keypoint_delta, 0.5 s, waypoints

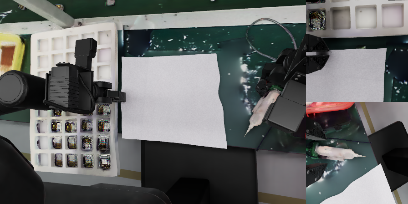R 87 616 61, -12 97 -23, -90 -1 44, 48. L -323 658 70, 5 100 0, 100 -5 1, 9. Camera 717, -32 95 8, 95 32 0

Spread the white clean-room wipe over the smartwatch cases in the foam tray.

R500500500504500498496500502 L441502457499499500516499499
